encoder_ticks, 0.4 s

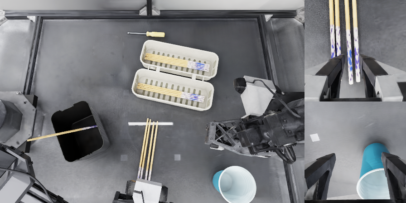R joints 16 -12 31 -1 71 116, -72 -198 162, 0 1 -100, -17 -99 -1, 56. L joints -35 44 -21 28 83 -120, -188 11 41, 51 -7 -86, -18 -98 -3, 17. Camera -123 -4 691, 28 0 -96, 0 -100 0
2225,1906,2404,2034,2852,3368,56,1655,2551,1805,2367,2990,679,17

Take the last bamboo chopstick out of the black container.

2225,1906,2404,2034,2852,3368,57,1741,2280,1984,2204,3030,995,17
